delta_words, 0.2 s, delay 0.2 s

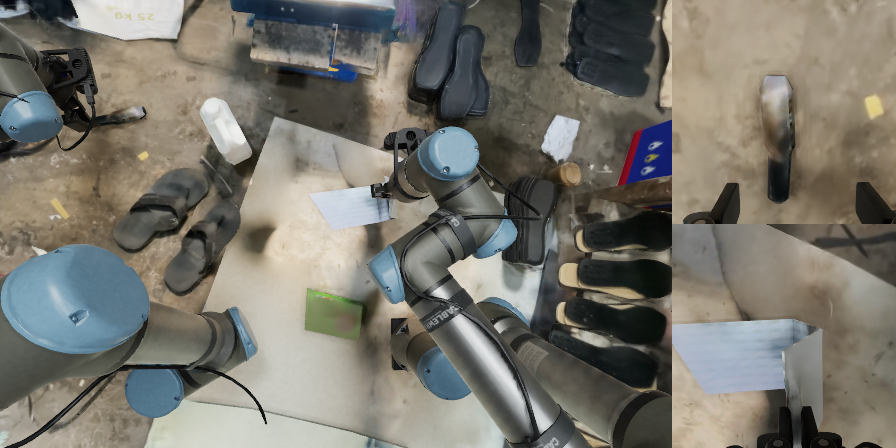R 204 760 102, 0 100 -4, 99 0 12, 9. L -490 832 303, 0 100 0, 26 0 -97, 77. Camera 949, 10 99 4, 100 -10 0

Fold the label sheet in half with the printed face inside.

R left 12 down 2 near 2 ccw 1 close 9 L down 1 away 1 tipaway 0 open 1
